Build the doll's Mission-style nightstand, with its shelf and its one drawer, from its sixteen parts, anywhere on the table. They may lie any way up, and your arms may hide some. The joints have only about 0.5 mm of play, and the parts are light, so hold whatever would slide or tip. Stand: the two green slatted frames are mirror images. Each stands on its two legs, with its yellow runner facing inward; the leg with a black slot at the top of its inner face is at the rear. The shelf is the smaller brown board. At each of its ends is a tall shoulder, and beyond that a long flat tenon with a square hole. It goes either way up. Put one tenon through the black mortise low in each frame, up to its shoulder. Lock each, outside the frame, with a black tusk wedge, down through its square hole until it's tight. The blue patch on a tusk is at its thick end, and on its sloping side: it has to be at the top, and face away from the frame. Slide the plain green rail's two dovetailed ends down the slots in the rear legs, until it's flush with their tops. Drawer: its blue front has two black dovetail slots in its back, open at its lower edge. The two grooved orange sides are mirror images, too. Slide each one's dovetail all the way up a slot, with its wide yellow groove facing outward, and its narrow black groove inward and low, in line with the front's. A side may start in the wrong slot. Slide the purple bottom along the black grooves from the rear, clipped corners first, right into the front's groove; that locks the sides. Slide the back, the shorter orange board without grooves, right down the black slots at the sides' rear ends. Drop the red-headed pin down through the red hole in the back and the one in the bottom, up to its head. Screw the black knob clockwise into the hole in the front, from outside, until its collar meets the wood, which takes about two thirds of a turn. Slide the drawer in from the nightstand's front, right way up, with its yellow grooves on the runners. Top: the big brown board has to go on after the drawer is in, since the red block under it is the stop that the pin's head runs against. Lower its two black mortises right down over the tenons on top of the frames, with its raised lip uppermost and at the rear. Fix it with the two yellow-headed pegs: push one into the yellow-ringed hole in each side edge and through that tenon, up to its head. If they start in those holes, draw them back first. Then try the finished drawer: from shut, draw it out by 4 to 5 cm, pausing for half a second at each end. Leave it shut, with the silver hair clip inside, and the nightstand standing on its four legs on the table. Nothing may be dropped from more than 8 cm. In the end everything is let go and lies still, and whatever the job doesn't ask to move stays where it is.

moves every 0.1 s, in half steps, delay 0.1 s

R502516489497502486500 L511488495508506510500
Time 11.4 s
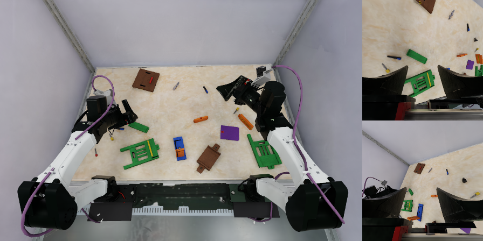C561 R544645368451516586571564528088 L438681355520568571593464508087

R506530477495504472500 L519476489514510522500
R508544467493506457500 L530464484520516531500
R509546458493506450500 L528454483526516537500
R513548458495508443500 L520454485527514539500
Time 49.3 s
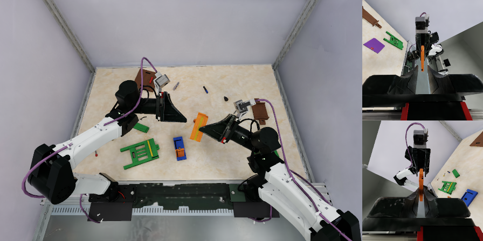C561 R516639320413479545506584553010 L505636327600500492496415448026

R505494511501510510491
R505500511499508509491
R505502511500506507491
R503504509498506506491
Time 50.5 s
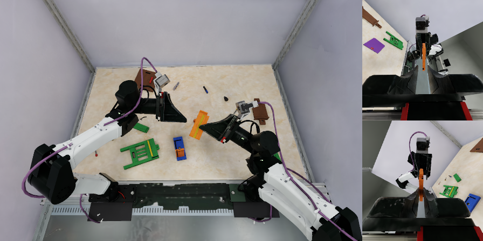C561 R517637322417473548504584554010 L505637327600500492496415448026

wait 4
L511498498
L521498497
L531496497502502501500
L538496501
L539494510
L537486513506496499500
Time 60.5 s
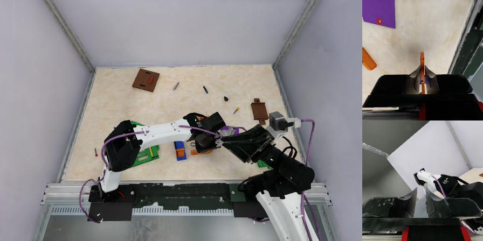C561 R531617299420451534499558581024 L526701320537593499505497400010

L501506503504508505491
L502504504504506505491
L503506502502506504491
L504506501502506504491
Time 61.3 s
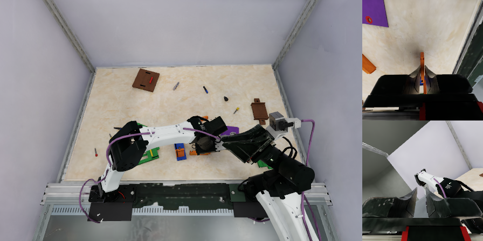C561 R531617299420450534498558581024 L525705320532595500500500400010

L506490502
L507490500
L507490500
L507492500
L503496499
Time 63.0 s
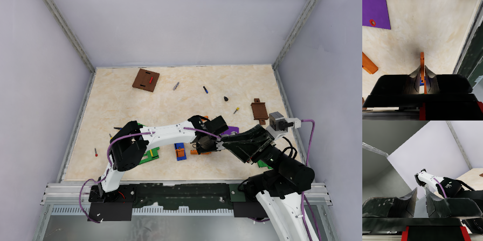C561 R531617299420450534498558581024 L526705320533595500500500400010

L492520502
L493518503
L493516503
L495516504
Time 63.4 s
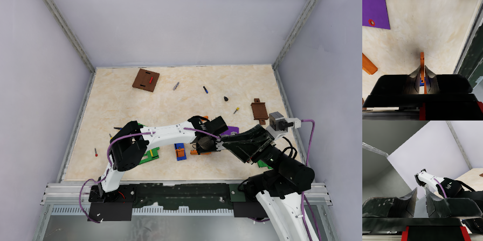C561 R531617299420450534498558581024 L526705320533594500500501400010

L494514501
L498506503
L499502504
L499502504
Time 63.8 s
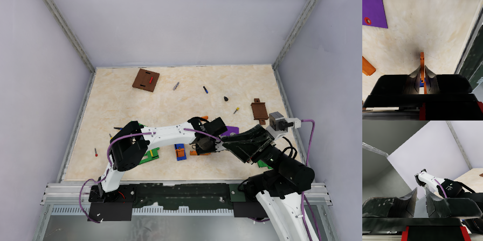C561 R531617299420450534498558581024 L525707320532595500499500400010

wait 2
L502502501500500500515
L500502500500500500515
L501490498500500500514
L499476497
L499460497
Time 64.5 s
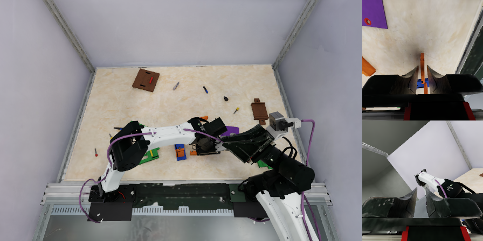C561 R531617299420450534498558581024 L526707320533594500499501400024

L498446499
L498432499
L500420500
L498430499
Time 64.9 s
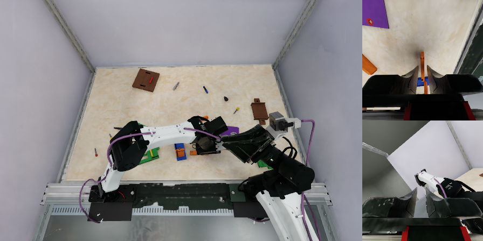C561 R531617299420450534498558581024 L526704320532595500499500400024

L497442498
L495452497
L494456498
L497456501
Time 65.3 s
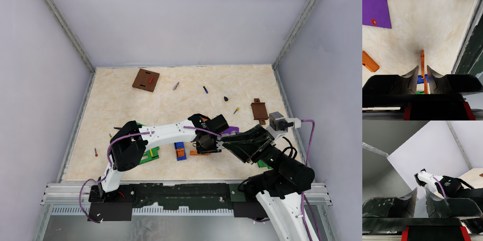C561 R531617299420450534498558581024 L525703320531595500499500400024

L500456500
L500458500
L500464500
L500474500
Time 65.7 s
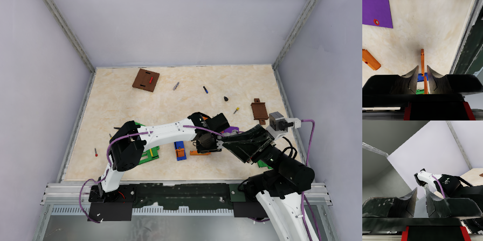C561 R531617299420450534498558581024 L525699320531595500499500400024

L500488500
hold
L498510499
L498510499
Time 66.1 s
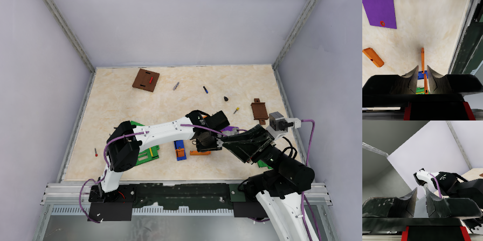C561 R531617299420450534498558581024 L526696320533594500499501400024

L500510500
L500508500
L500508500
L500508500
L500508500
L500508500
L500508500
L493482503496494502540
L488456507495486504540
L481444511490472508531
L475438512485462512500
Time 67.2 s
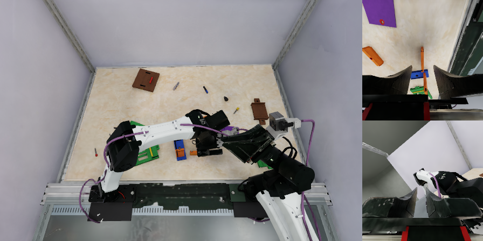C561 R531617299420450534498558581024 L525693320532595500501500400063

L463458516480452515500
L451480513476448522500
L448500509473448525500
L451506505473448525500
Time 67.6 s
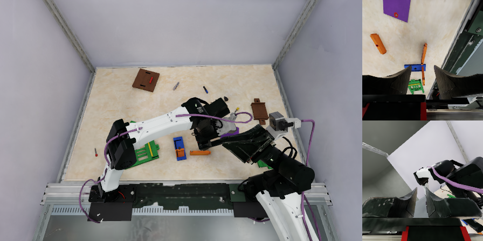C561 R531617299420450534498558581024 L522684324529596500525493403065

L453506505474448524500
L456504504476448522500
L458504505476446522500
L459506507476446522500
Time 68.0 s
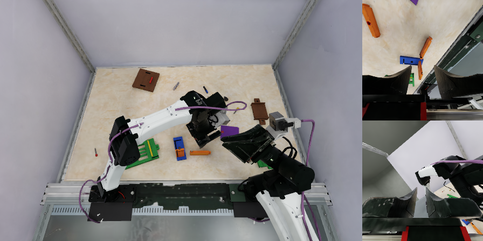C561 R531617299420450534498558581024 L517684326521598497548487413065

L459510507474446521500
L459512507474448521500
L461514505475448519500
L464514503473448518500
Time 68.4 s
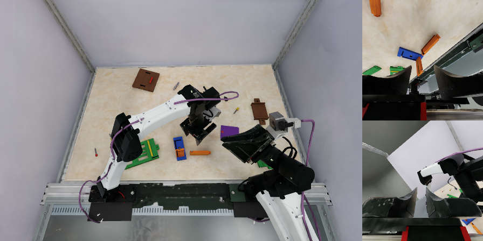C561 R531617299420450534498558581024 L511685329515599493569485430065

L466514501473448518500
L466518501473448518500
L466520501473448518500
L466522501473446518500
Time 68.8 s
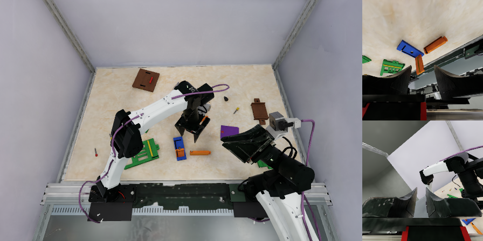C561 R531617299420450534498558581024 L507686332511599488585485450065

L466526501472446520500
L463534497469446520500
L460542495468448522500
L460548492467448521500
